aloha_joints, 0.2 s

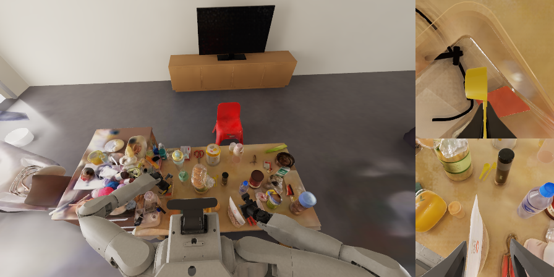R joints -46 -111 88 152 -77 -12 -20, 299 -273 304, 63 33 -71, 46 -89 0, 45. L joints 66 58 -100 -91 72 54 13, 520 287 66, -3 -22 -98, -62 -76 19, 2. Camera -50 -58 1395, 64 -1 -77, -3 -100 -2
[1.158, 1.020, -1.747, -1.589, 1.261, 0.943, 0.234, 0.03, -0.810, -1.931, 1.533, 2.649, -1.336, -0.206, -0.350, 0.50]

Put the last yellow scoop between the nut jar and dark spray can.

[1.376, 1.043, -1.924, -1.653, 1.373, 0.948, 0.215, 0.00, -0.808, -1.927, 1.534, 2.650, -1.334, -0.208, -0.353, 0.51]
